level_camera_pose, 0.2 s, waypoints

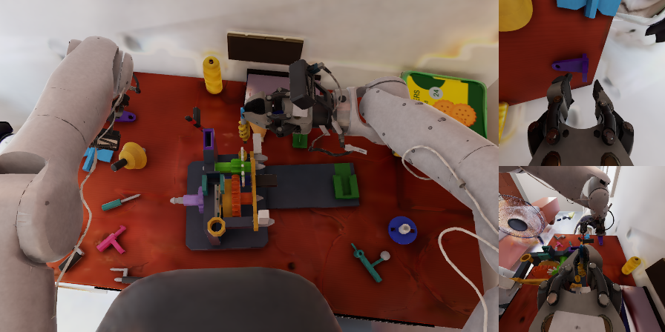R -4 584 333, -100 7 2, 2 2 100, 6. L -338 763 459, -32 91 25, -94 -34 2, 36. Camera 852, 0 93 37, 100 0 0
R499646333400507502502502600006 L415691365468591525406466502036

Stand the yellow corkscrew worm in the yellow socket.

R498647333400507499499501600000
